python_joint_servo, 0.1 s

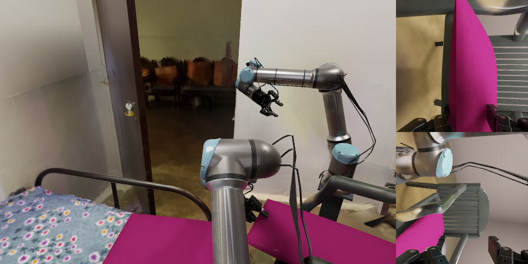R joints -78 -109 -71 -160 122 -81, 343 -391 397, -89 36 -29, -29 7 96, 61. L joints 35 -39 80 -70 -143 -114, 241 -10 15, -96 -2 -30, -30 0 96, 52. Camera 40 801 770, 52 -76 -40, -83 -56 0
right.servo_j([-1.359, -1.904, -1.244, -2.784, 2.134, -1.422])
right.gripper.move(0.061)
left.servo_j([0.608, -0.678, 1.393, -1.220, -2.488, -1.982])
left.gripper.move(0.052)

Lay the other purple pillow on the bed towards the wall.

left.servo_j([0.608, -0.683, 1.392, -1.214, -2.488, -1.981])
left.gripper.move(0.010)
